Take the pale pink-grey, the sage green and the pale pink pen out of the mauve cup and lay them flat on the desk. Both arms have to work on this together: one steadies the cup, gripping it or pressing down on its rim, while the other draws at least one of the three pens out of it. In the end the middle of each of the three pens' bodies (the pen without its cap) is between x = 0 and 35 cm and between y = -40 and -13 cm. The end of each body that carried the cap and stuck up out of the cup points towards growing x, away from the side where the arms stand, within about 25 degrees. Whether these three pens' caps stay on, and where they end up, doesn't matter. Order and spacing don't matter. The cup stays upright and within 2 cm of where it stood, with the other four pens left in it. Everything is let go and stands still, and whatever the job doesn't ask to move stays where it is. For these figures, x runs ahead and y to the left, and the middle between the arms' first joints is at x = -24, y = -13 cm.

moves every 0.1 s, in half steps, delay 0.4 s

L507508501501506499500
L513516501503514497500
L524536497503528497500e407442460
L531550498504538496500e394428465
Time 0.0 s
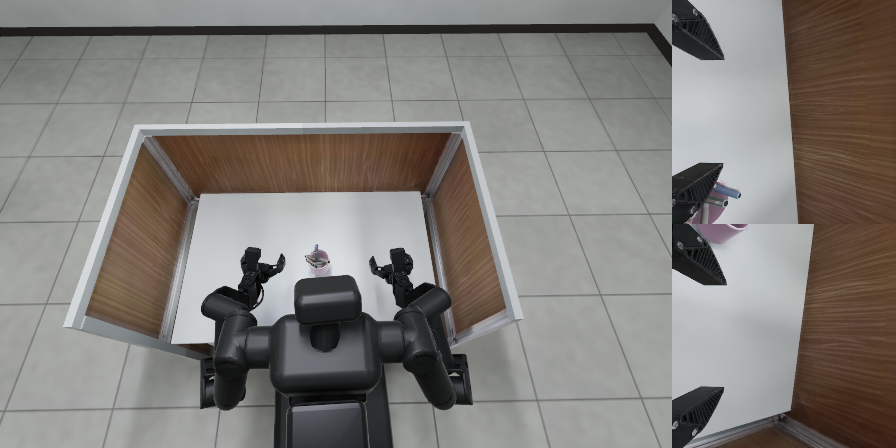C562 R551798374490560579599497515108e583779254 L436794375510556582599500488108e415785254

L539572495504548496500
L549580493505556494500
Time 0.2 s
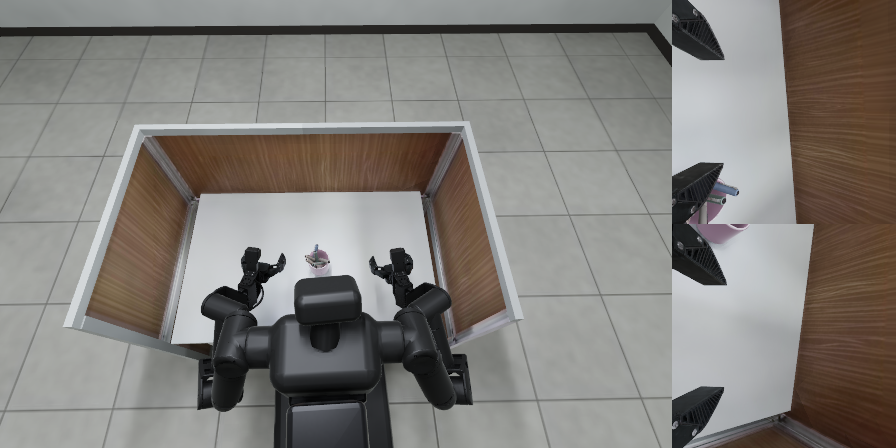C562 R551798374490560579599497515108e583779254 L437794376514554583599499484108e412783253

L552586493507562493500
L549586496507562493500
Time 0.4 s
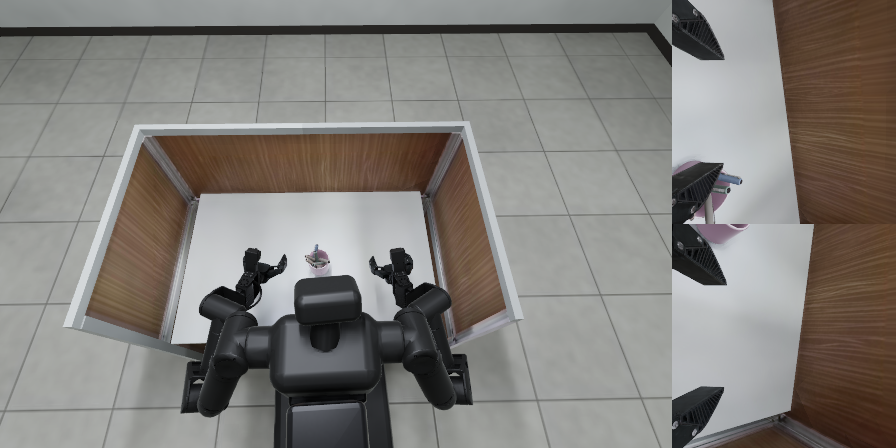C562 R551798374490560579599497515108e583779254 L442798377528551581595497469108e400776249

L547584501508560494500
L550578507509560492500
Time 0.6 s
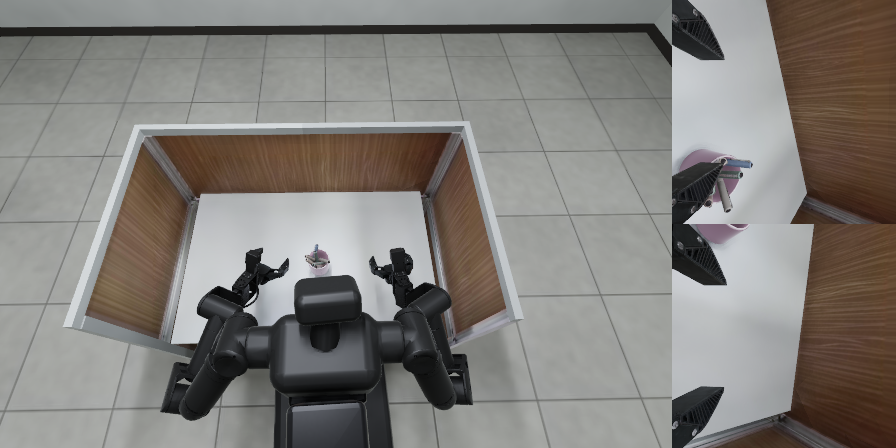C562 R551798374490560579599497515108e583779254 L446802377542548577589496454108e394771249

L550574510509554492500
L549570514509550492500
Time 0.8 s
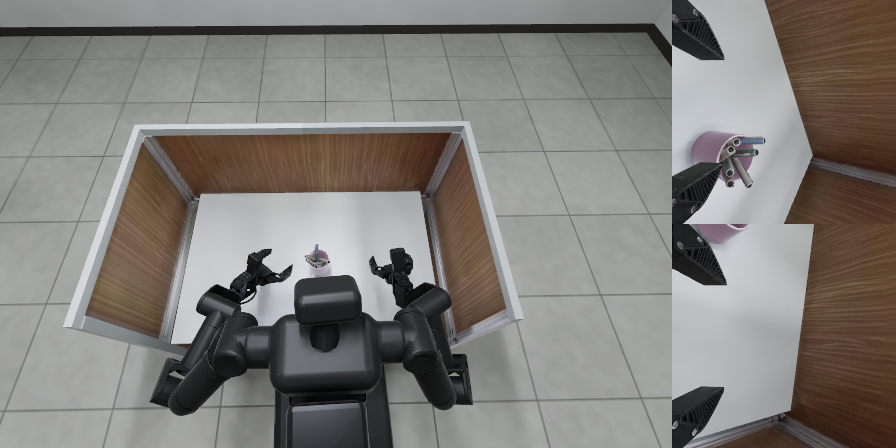C562 R551798374490560579599497515108e583779254 L454813376565543563571495430108e387769255

L545558513507540493500
L538546518505530494500
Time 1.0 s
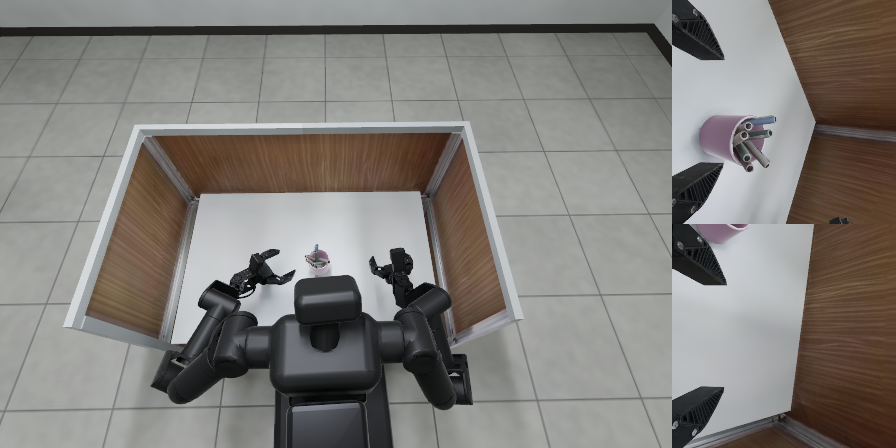C562 R551798374490560579599497515108e583779254 L458819375576540552558496419108e387771262

L526532513505520497500
L518522510503512500500
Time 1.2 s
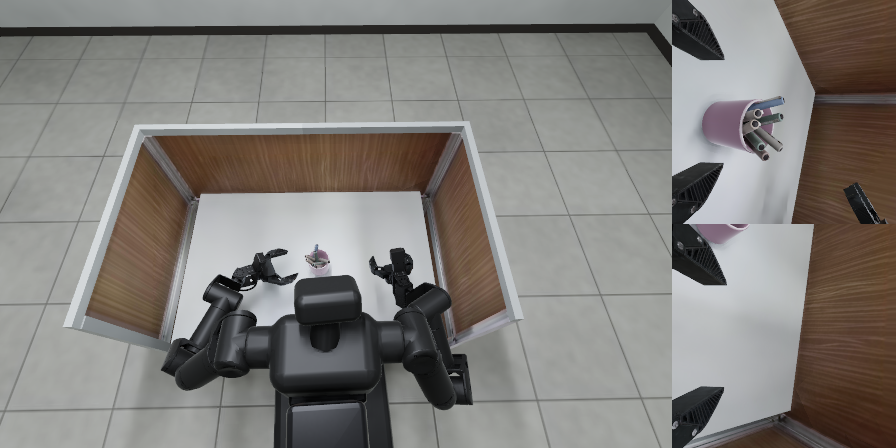C562 R551798374490560579599497515108e583779254 L465828375588535532535498406108e391776275

L507510504500506500500
L504502504
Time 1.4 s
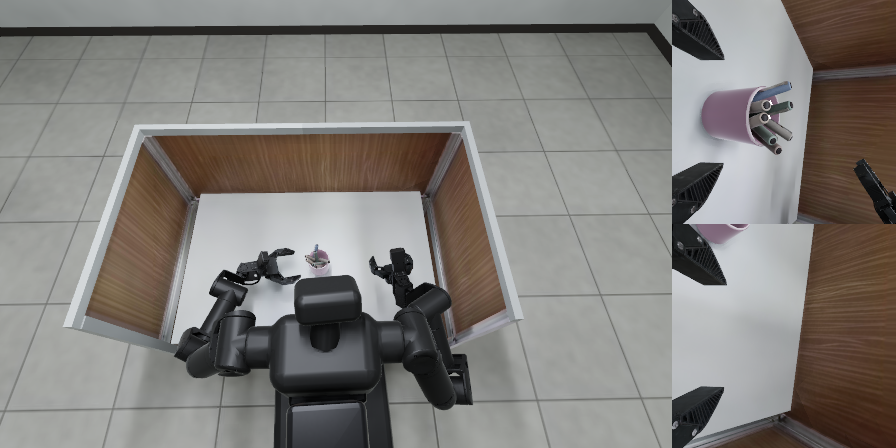C562 R551798374490560579599497515108e583779254 L468832376591533525527499404108e395779281

hold
hold
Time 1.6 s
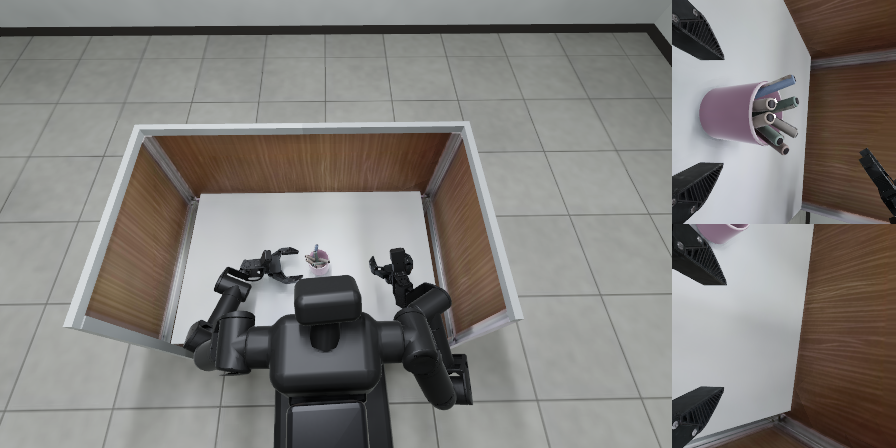C562 R551798374490560579599497515108e583779254 L470835377593532519520500402108e399781287

hold
hold
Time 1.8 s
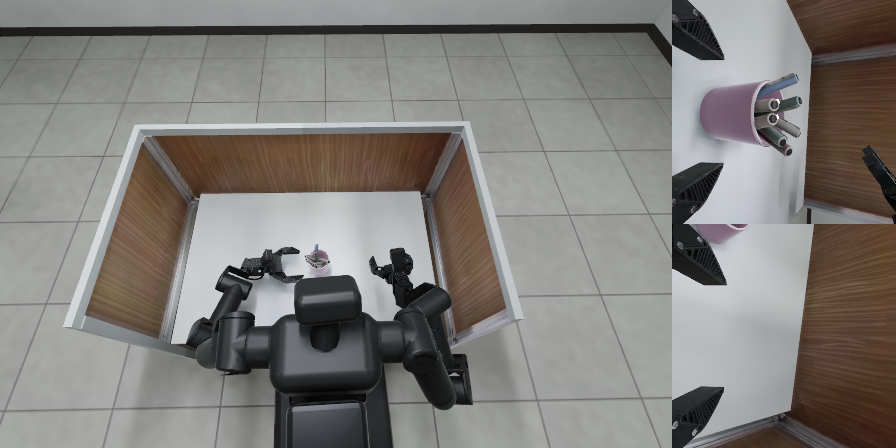C562 R551798374490560579599497515108e583779254 L470836377593532518519500402108e400782289

hold
hold
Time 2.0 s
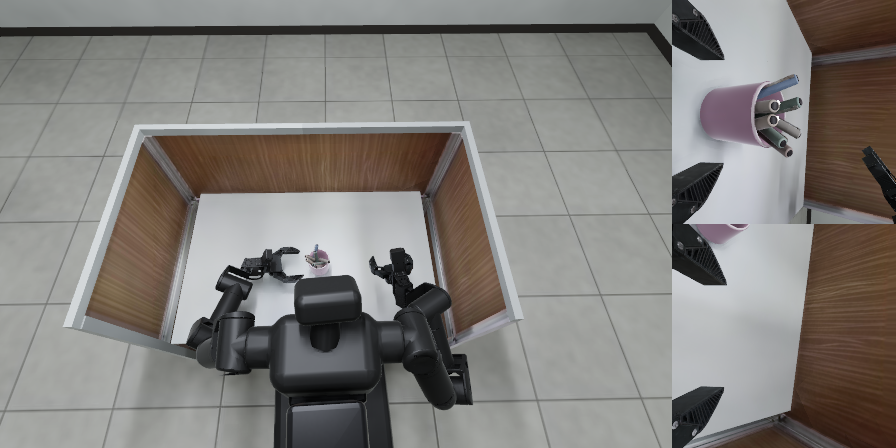C562 R551798374490560579599497515108e583779254 L471836377593532518519500402108e400782289

hold
R487500502504494501488 L508502499
R475502504509488502488 L516504500
R446514498513476503477 L531508504
R423520493520466504483 L543512506
R401534473526454501477e571426474 L553516507
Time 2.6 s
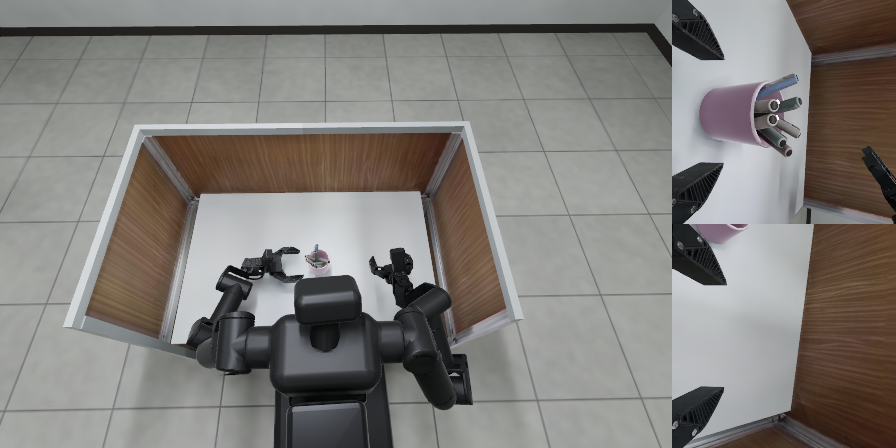C562 R550797375489558581599498516107e584778253 L471836377593531518519500402108e401782289

R389542463528450498484e559442496 L556518509
R382556446528448493477 L549516508
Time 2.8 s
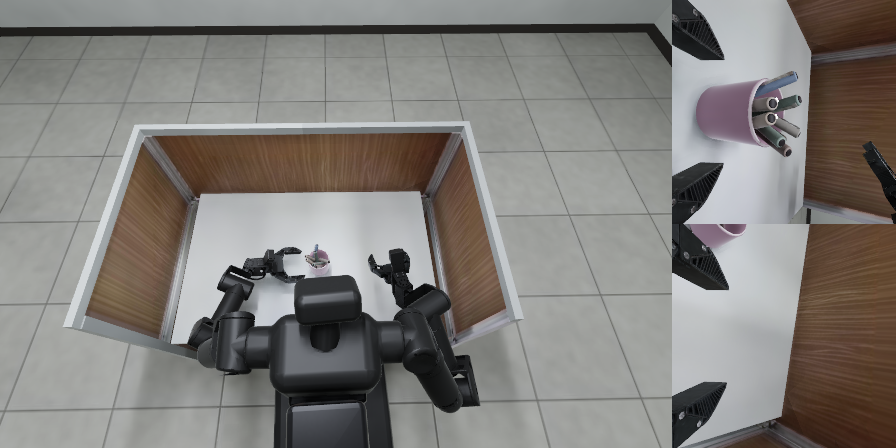C562 R546796377482552583597497523095e589773250 L474837378593532518519500402108e402783289

R382554441531448490484 L539512508
R383558439532446488478 L523508507
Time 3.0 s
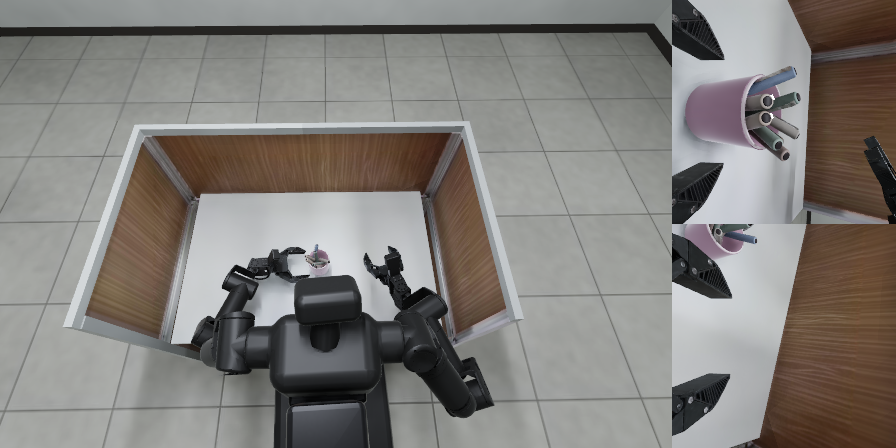C562 R539796377472544585594495533084e594769248 L478838378593532518519500402108e404784290

R388558446535448488484 L514504505
R403556462533454487490 L503504503500500500471
